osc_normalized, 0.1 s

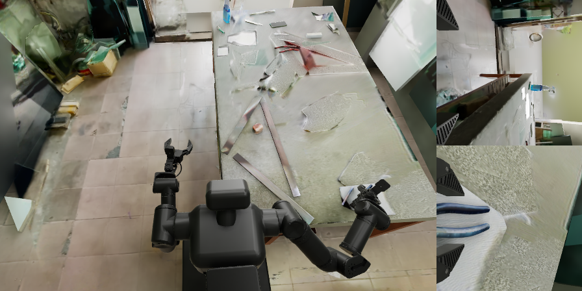R 195 -817 51, 37 -59 -72, -85 -53 0, 71. L 591 234 103, 96 -14 -24, -15 -99 -2, 108. Camera -192 28 1316, 51 -2 -86, -5 -100 -1

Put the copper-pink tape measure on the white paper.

[0.071, 0.040, 0.052, 0.001, 0.003, 0.035, -0.82, 0.000, 0.000, 0.000, 0.000, 0.000, 0.000, -1.00]
